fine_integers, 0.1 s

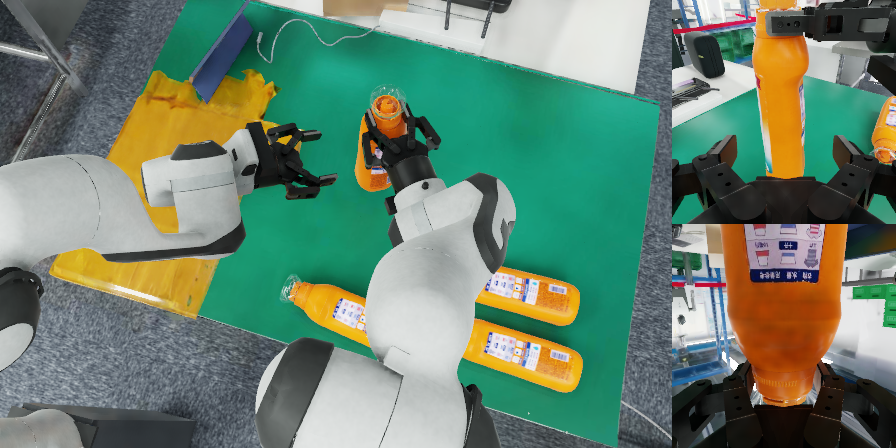R 689 -237 321, 86 52 -3, -51 86 1, 50. L 624 -140 236, 51 -79 -33, -84 -54 0, 85. Camera 169 -266 1223, 32 7 -95, 23 -97 0
68902,-23748,32105,-4218,15652,4306,5017,62355,-14022,23620,19224,-10532,13604,8498

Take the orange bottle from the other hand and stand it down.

68869,-23966,33116,-4123,15264,3967,1018,62809,-14381,23030,19255,-10494,13713,8500
